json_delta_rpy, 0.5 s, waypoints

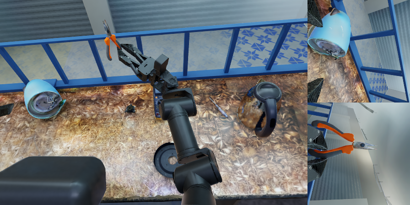R 689 25 328, 53 77 35, 81 -59 7, 17. L 484 447 253, 76 -30 -57, -37 -93 -2, 95. Camera 3 -193 852, 61 10 -78, 6 -99 -8

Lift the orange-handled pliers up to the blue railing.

{"right": {"position": {"x": 0.0, "y": 0.1, "z": 0.7}, "rotation": {"roll": 0.2, "pitch": -0.1, "yaw": -0.1}, "grip": 0.00}, "left": {"position": {"x": 30.1, "y": -36.8, "z": -17.2}, "rotation": {"roll": -0.7, "pitch": -2.7, "yaw": -3.2}}}
